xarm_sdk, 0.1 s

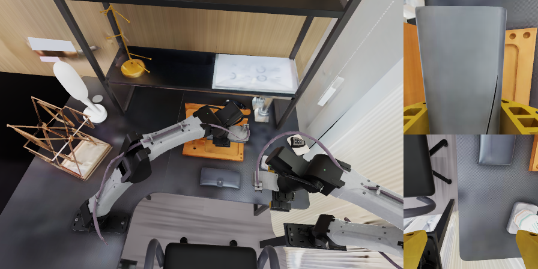R 125 -214 151, 10 18 -98, 99 -3 10, 93. L 355 -65 108, 37 -31 -88, -92 3 -40, 53. Camera -87 14 842, 51 3 -86, 6 -100 0
right.set_servo_cartesian([125.2, -214.3, 150.9, 174.2, -10.3, 89.0])
right.set_gripper_position(844)
left.set_servo_cartesian([355.1, -64.9, 108.0, -155.7, -15.7, -99.0])
left.set_gripper_position(480)

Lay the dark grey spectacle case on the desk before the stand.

right.set_servo_cartesian([125.2, -214.1, 151.1, 174.2, -10.4, 89.0])
right.set_gripper_position(846)
left.set_servo_cartesian([356.1, -60.7, 93.5, -156.9, -14.9, -98.7])
left.set_gripper_position(384)
